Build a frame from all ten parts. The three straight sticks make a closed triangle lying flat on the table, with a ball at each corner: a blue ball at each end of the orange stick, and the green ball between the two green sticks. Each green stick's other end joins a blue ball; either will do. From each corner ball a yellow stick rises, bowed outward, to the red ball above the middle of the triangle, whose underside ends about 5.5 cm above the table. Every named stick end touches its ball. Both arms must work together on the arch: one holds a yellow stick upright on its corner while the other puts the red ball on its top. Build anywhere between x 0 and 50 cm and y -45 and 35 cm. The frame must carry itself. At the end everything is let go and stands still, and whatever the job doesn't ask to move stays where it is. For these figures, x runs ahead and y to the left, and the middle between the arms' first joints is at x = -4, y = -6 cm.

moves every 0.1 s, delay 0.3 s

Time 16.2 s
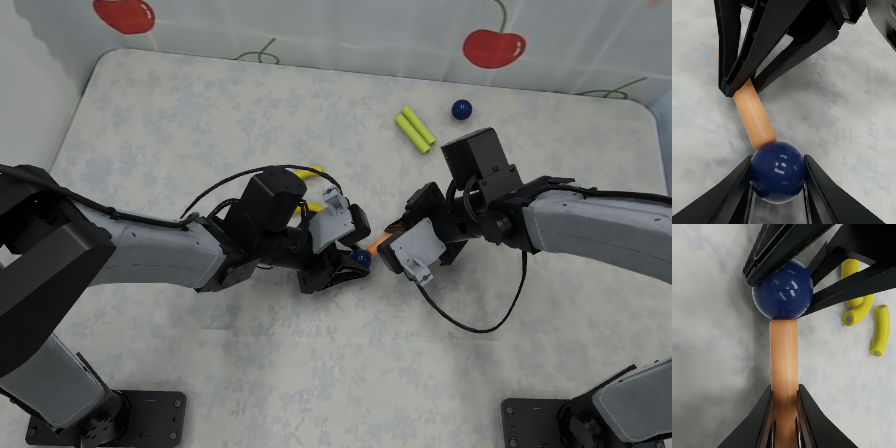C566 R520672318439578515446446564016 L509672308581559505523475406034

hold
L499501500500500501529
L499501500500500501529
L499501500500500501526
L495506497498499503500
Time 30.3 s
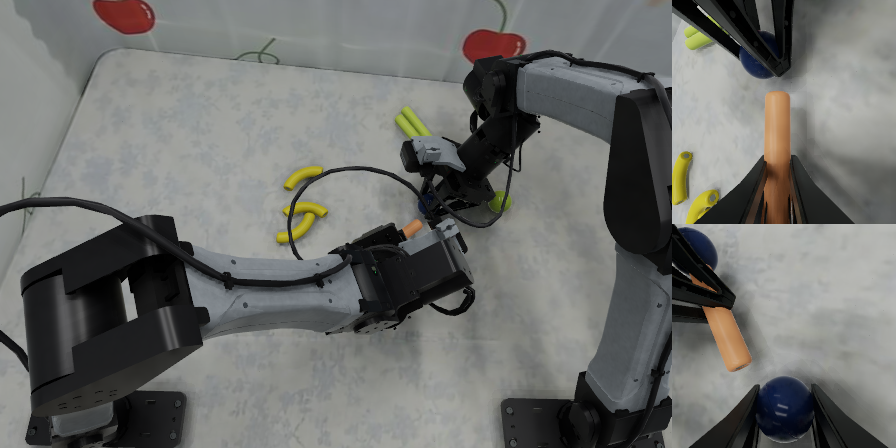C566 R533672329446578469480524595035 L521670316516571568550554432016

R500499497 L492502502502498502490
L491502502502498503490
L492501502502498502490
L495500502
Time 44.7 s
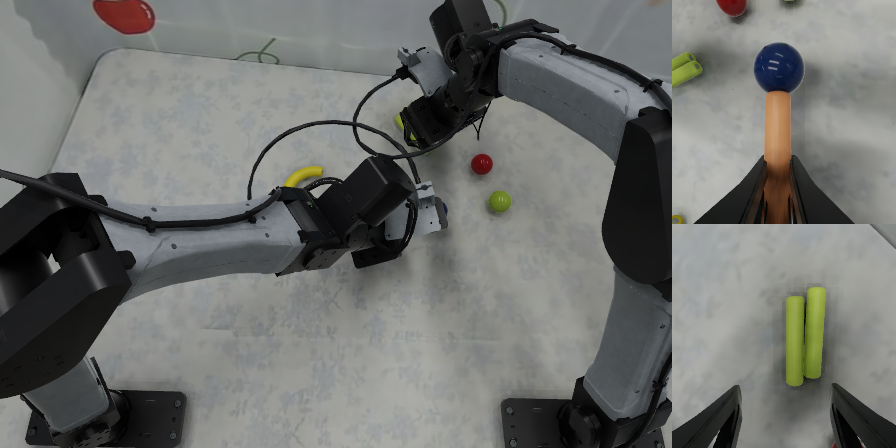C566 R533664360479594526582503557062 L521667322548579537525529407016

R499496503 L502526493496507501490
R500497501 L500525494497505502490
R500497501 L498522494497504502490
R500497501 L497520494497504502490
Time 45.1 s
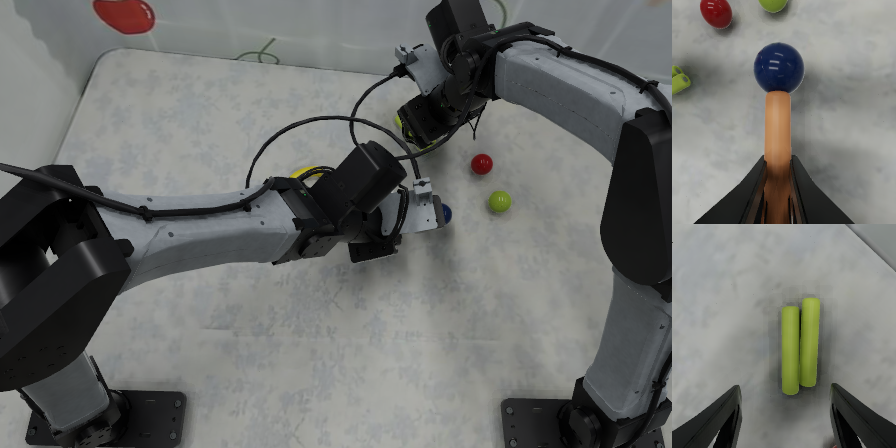C566 R533664362480594528582500557062 L522667321553579531519525405016

R500497501 L496520494497503503490
R499497501 L495521494497503503490
R500497501 L495521494497503504490
R500497501 L495519494497503503490
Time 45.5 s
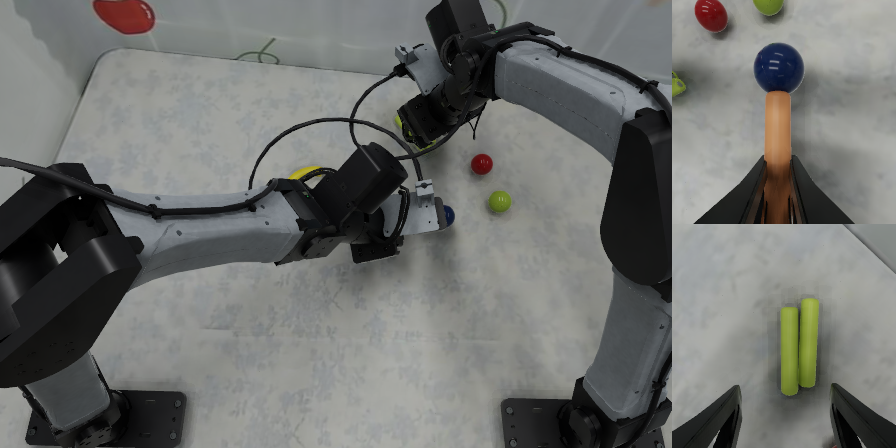C566 R533664362480594528582500557062 L523668322554578531518525405016

R500497501 L496512496498502502490
R499497500 L498504498
R500498500
L502499501
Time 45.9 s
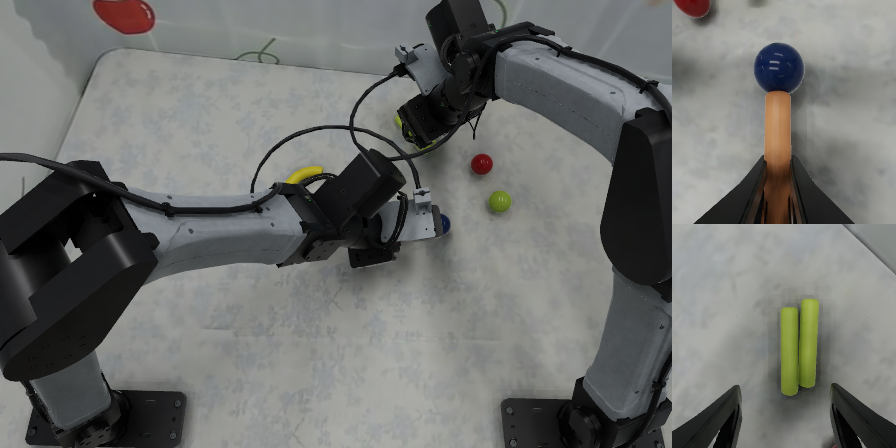C566 R533664362480594529582500557062 L521673320552581528515523404016

L501499501
hold
hold
R500499499500500500461 L500500500500500500537
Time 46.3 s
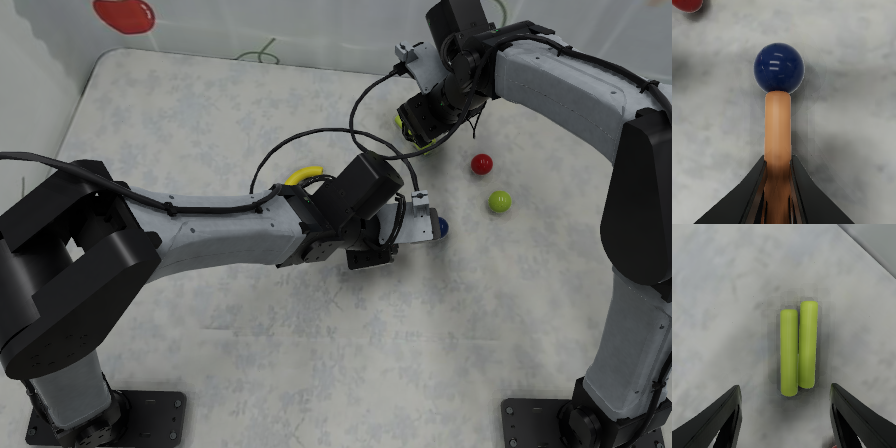C566 R533664362480594529582500557062 L522673320553581527514523404016

R500499499500500500461 L500499500500500500537
R500499499500500500478 L500500500500500500529
hold
hold
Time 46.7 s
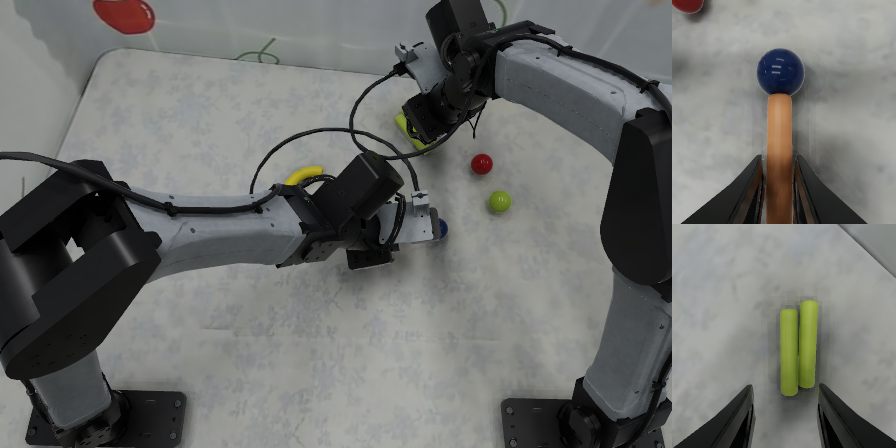C566 R533664362480594529582500557024 L522673320553580527514523404051

hold
hold
hold
hold
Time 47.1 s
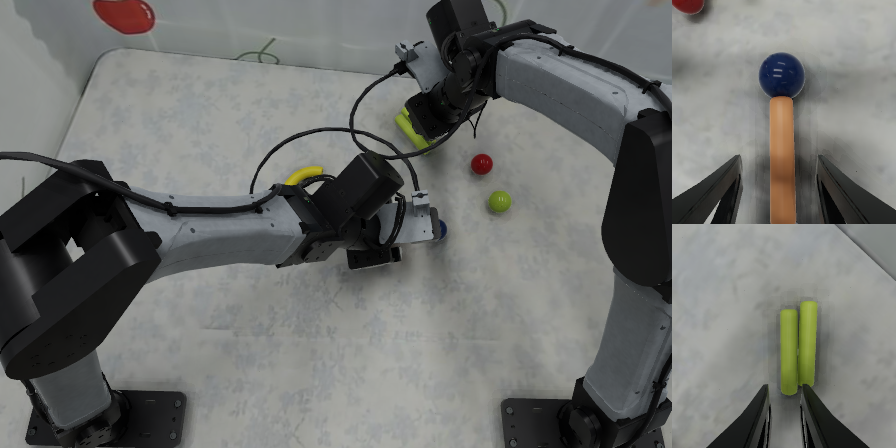C566 R533663362480594529582500557023 L522673320553580527514523404052

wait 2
L497494499
L495488498
L494472498502500498500
L495455499504500495500
L492447496503504495500
L486452493500508498500
L480485488494520501500
L477513484490531502500
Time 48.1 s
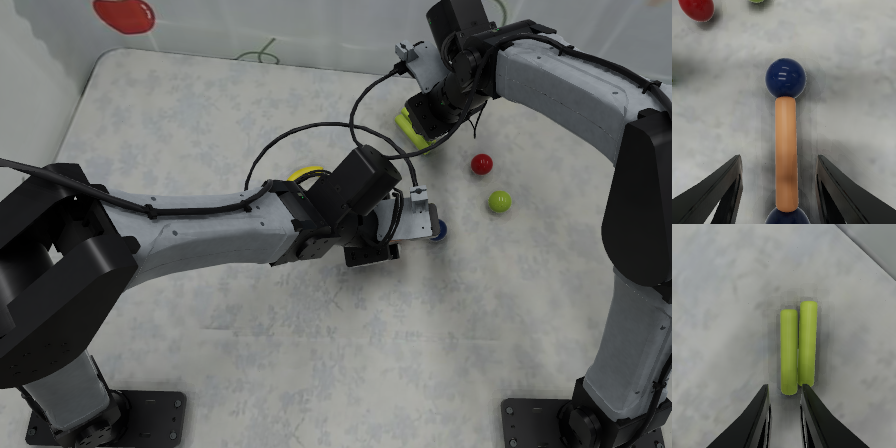C566 R533663362480594529582500557023 L521664320556578529515525404052

L478519482491540496500
L482517478492545489500
L487506476495544482500
L490496476496541476500
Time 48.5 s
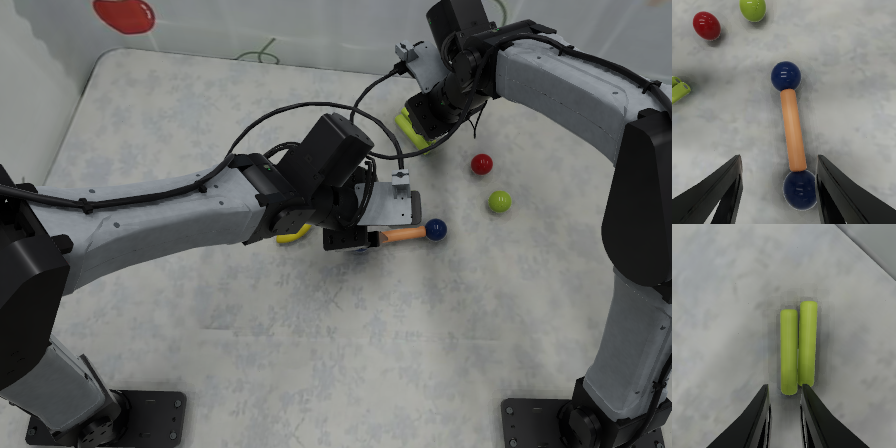C566 R533663362480594529582500557023 L514663320560579513496519402052

L494490478498533477500
L496487481499525479500
L500487483499517485500
L502490486498511491500
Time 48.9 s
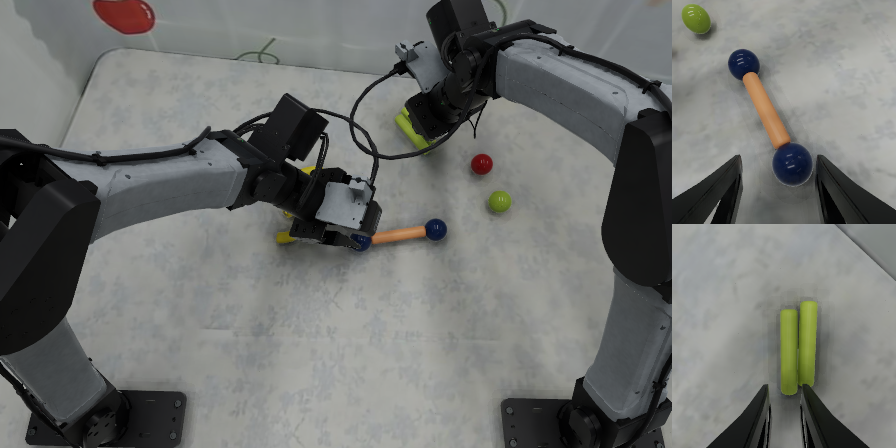C566 R533663362480594529582500557023 L508666318572568486465518408052

L501494488497507495500
L501497491497504498500
L500497493497503499500
L500498494496502499500
